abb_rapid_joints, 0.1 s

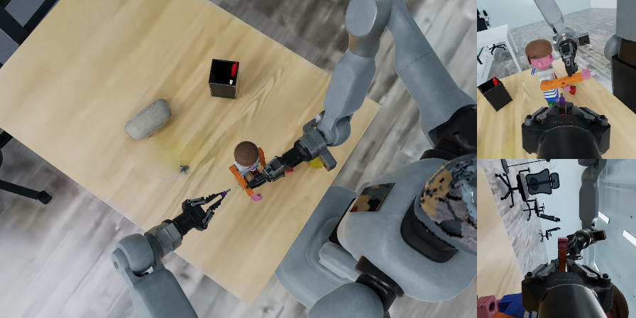R joints -154 -64 56 118 -1 -16 62, 340 93 217, 36 93 0, 15 -6 99, 16. L joints 16 -23 31 -88 -43 -13 80, 393 158 215, -21 -84 -50, -93 34 -17, 11. Camera 251 250 1356, 14 -18 -97, -82 -57 -1
T_ROB_R: MoveAbsJ [-154.3,-63.9,55.9,117.8,-0.9,-16.0,61.9], vmax, fine, tool0;
T_ROB_R: g_MoveTo 15.6;
T_ROB_L: MoveAbsJ [16.0,-23.5,31.2,-88.0,-42.9,-13.3,80.4], vmax, fine, tool0;
T_ROB_L: g_MoveTo 11.5;

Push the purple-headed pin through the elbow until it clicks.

T_ROB_R: g_MoveTo 0.0;
T_ROB_L: MoveAbsJ [14.4,-23.2,33.5,-89.4,-43.4,-13.0,79.2], vmax, fine, tool0;
T_ROB_L: g_MoveTo 0.0;
